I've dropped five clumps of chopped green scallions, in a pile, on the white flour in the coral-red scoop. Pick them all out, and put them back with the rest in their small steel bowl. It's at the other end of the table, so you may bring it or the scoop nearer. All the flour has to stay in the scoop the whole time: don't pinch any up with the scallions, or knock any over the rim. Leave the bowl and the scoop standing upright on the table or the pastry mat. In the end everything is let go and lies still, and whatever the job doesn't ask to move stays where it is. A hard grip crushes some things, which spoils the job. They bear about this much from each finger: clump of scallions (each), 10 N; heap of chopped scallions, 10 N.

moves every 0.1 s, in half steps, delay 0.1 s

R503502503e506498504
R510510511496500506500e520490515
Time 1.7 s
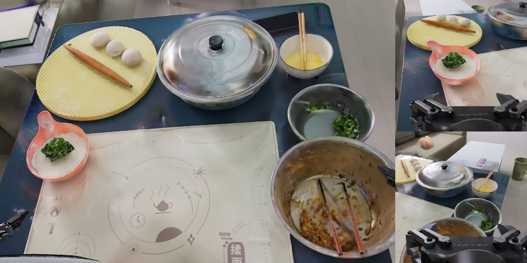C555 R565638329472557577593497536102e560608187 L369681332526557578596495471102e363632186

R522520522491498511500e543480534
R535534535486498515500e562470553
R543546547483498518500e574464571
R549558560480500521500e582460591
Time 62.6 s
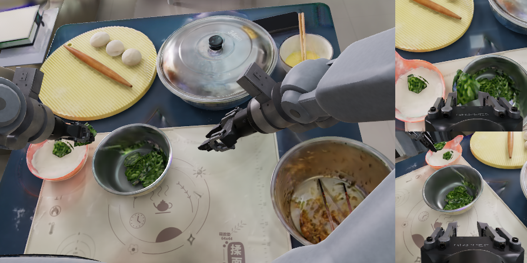C555 R479670361437575521545513589034e565548299 L410671366507591541599500483038e347539308

L528560514499506504500e538534563
L543586515501508504500e553554584
L559604508501510502500e560574592
L570610494498512501500e562586587
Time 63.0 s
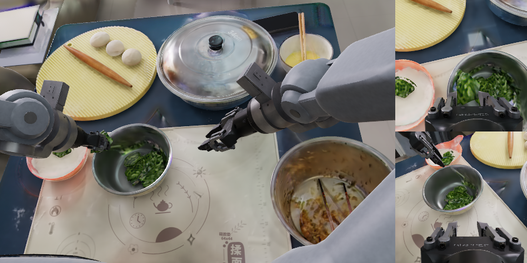C555 R479670361437575521545513589034e565548299 L417684367507591541598503478038e354547320

L575604486497510497500e558588574
L566584483499508496500e547576554
L542552488e530550532
L518520496e510522511
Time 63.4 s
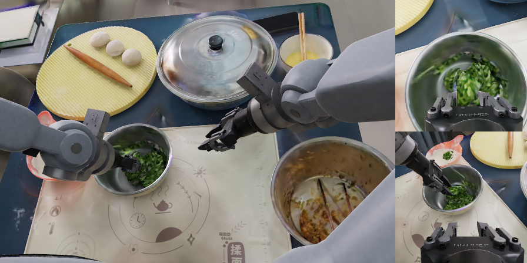C555 R479670361437575521545513589034e565548299 L430703363511592538596501471038e365562333

L504504505
L500500506
L500500506
L500498506
L500498506
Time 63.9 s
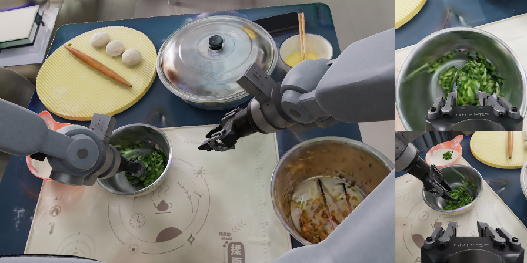C555 R479670361437575521545513589034e565548299 L432705363511592538596501471038e366565335

L499498504
hold
hold
hold
L500500500499500498514
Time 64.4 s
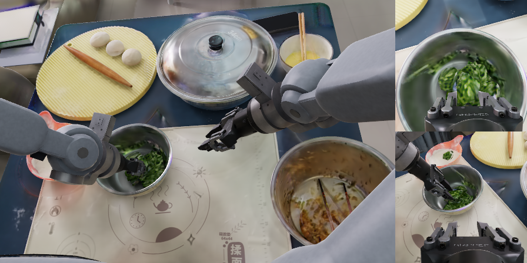C555 R479670361437575521545513589034e565548299 L432705364511592539596501471038e366565335

L500500500499500498514
L500500500500500500511
hold
hold
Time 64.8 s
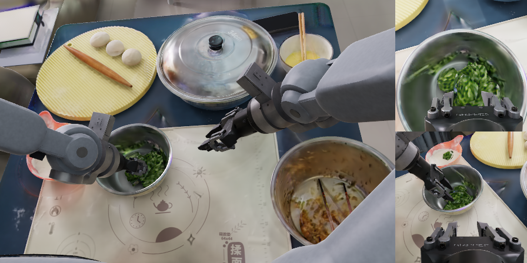C555 R479670361437575521545513589034e565548299 L432705364511592539596500471051e365564334

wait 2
L492480496498502501500
L487460494496504501500
L472440497496508501500
L458430499494512502500e429454445
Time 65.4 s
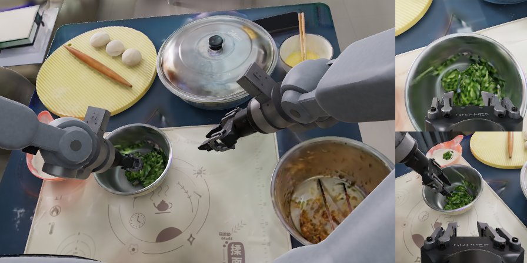C555 R479670361437575521545513589034e565548299 L430699364511592537595501469052e362560331

L445438512496510501507e426464442
L447452519496508499507
L440468522496508501510
L438474529496506501506
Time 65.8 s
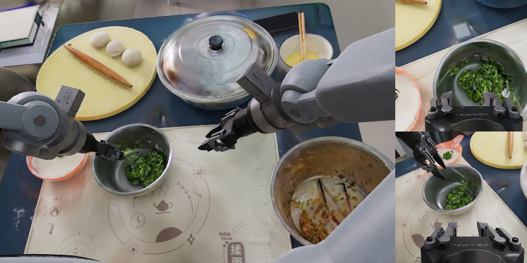C555 R479670361437575521545513589034e565548299 L419688366513593533593501462058e350553321

L435484526496506501508
L433490528497506503505
L430502525497506503508
L432508524496506501505
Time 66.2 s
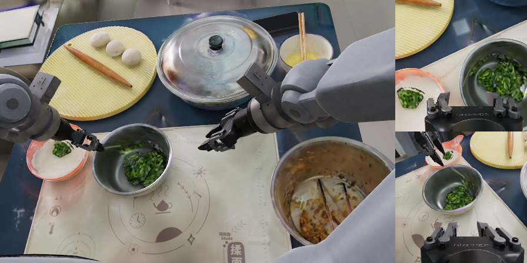C555 R479670361437575521545513589034e565548299 L406685371513594530590501457066e342551314

L429516521496504501508e492492488
L430518523496506501505e504486494
L430518525497506503507
L432518522497504503505
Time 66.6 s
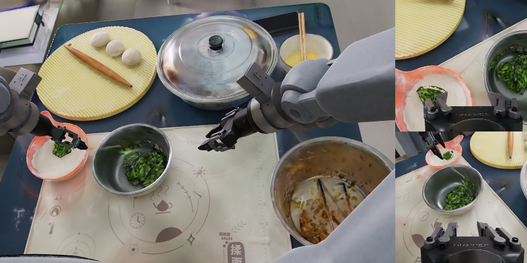C555 R479670361437575521545513589034e565548299 L393688375514595527588500453074e340550311

L458512514
L463512510498502501500e522484510
L467512509498504501500e532478513
L458510512499504504500
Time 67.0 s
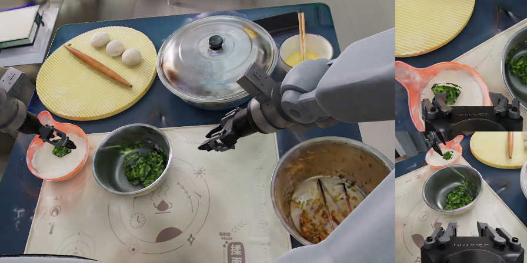C555 R479670361437575521545513589034e565548299 L385691378515596525587500450078e341550311

L471508509
L479506507
L482508504498502501500e521490512
L484506503e528486514
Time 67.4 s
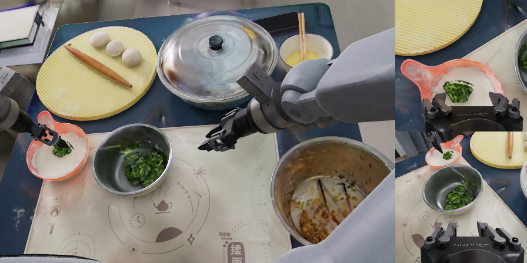C555 R479670361437575521545513589034e565548299 L379692380514596524586501449078e343549312

L487504504
L488504502
L490504503
L488504502498502501500e516494510
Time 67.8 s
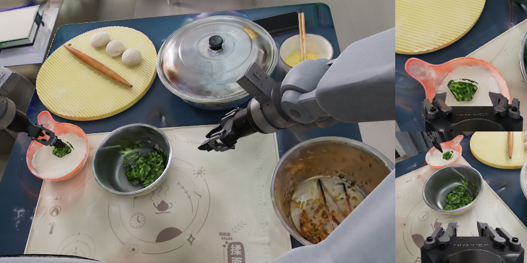C555 R479670361437575521545513589034e565548299 L377692381513596524586501448078e346547314

L488504502e520492510
L492502502
hold
hold
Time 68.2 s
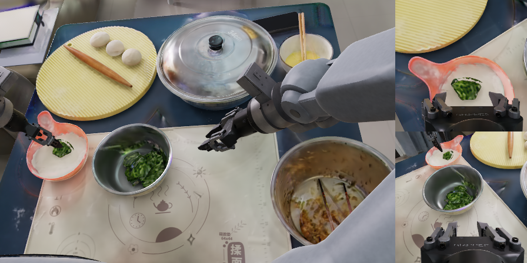C555 R479670361437575521545513589034e565548299 L375693381513596523585501448078e348547315

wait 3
L504516505
L508530510503498501500
L506534511
L505528509
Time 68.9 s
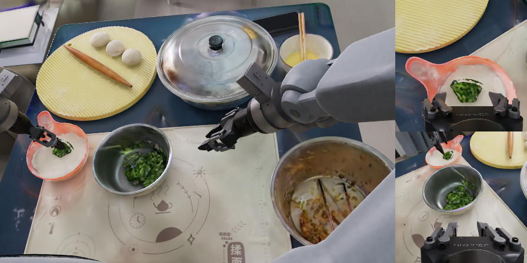C555 R479670361437575521545513589034e565548299 L376697382513596524586501448078e349549318

L503524510
L502514508e513506515
L502510506e512504511
L501512504
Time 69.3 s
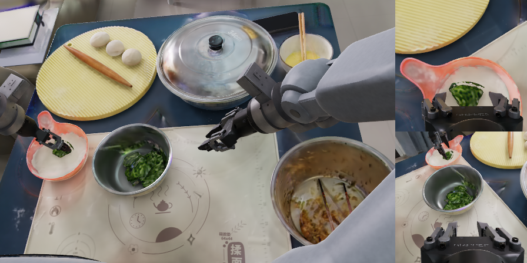C555 R479670361437575521545513589034e565548299 L376701384513596524586502449078e350552321

L501514502
L501506504
L501506504
L501508504
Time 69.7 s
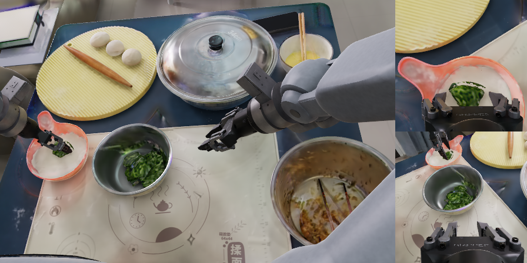C555 R479670361437575521545513589034e565548299 L376703384513596524586501449078e351553322

L501512502
L501506504
L501502502501500502495
L501498504501500502495
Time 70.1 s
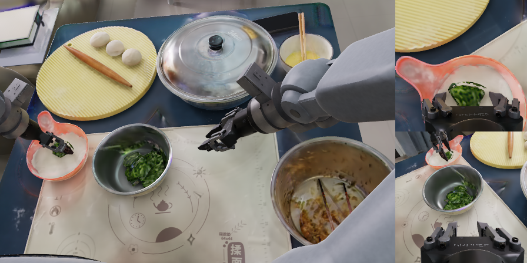C555 R479670361437575521545513589034e565548299 L376705384512596524586502449077e351554323

L503500501501500502495
L502500499500500500495
L501500497500500500495
L501500497500500500495
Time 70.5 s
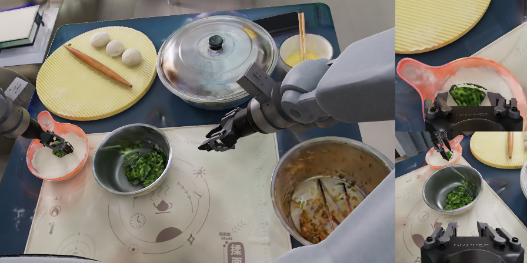C555 R479670361437575521545513589034e565548299 L377705384512596524586502449071e352554323

L500500500500500500495
L500500500500500500495
L498500501500500500495
L498500501500500500495
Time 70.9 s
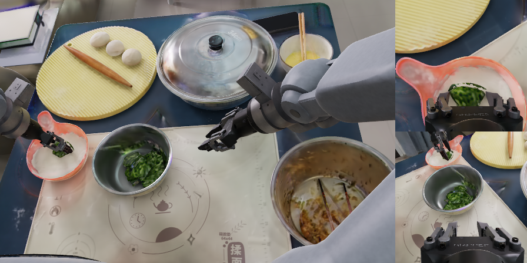C555 R479670361437575521545513589034e565548299 L377705384512596524586502449065e352554323

L500500500500500500495
L500500500500500500495
L500500500500500500495
L500500500500500500508
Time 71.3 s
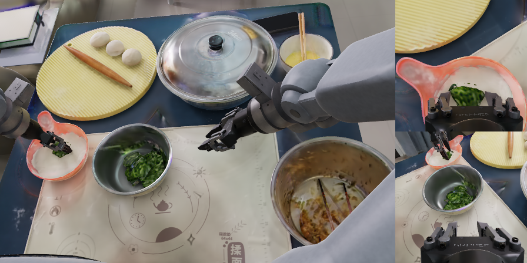C555 R479670361437575521545513589034e565548299 L377705384512596524586502449063e352554323

hold
hold
hold
L500482500
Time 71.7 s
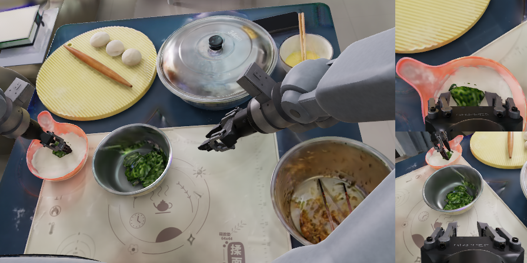C555 R479670361437575521545513589034e565548299 L377705384512596524586502449063e351554323

L500466500500496500500
L520450491504490499500
L539446477506484498500
L559446462507484496500
